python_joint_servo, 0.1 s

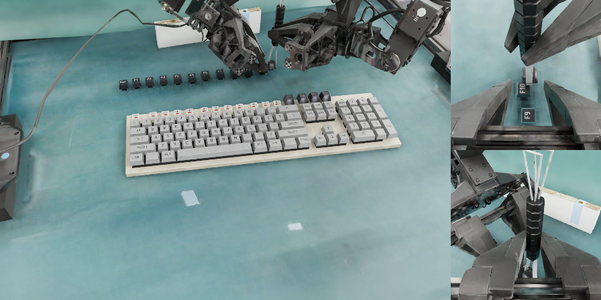R joints 1 25 49 55 -73 -12, 153 -69 101, 76 64 -10, 64 -77 -2, 11. L joints 24 30 19 85 -21 -64, 153 -48 36, -6 -74 -67, -100 8 0, 31. Camera -447 179 487, 65 -17 -74, -24 -97 1
right.servo_j([0.018, 0.432, 0.855, 0.962, -1.277, -0.204])
right.gripper.move(0.011)
left.servo_j([0.424, 0.523, 0.330, 1.486, -0.373, -1.122])
left.gripper.move(0.031)

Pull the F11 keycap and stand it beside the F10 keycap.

right.servo_j([0.011, 0.432, 0.870, 0.970, -1.266, -0.212])
right.gripper.move(0.000)
left.servo_j([0.422, 0.512, 0.319, 1.479, -0.372, -1.122])
left.gripper.move(0.032)
